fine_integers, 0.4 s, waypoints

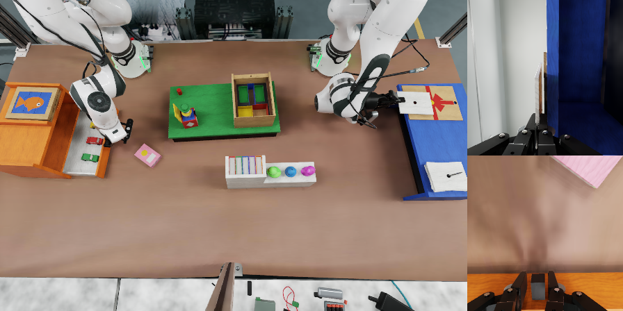R 438 -546 50, 1 -35 -94, 100 -3 2, 29. L 318 719 180, -1 100 0, -1 0 -100, 5. Camera 853 32 1049, -32 -1 -95, 0 100 -1
43757,-54560,4954,20530,19941,-3461,2874,31792,71923,18000,-15699,-17,203,469

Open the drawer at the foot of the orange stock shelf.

43984,-53235,5451,20737,19925,-3582,4997,36171,72418,27057,-15426,3656,3810,2
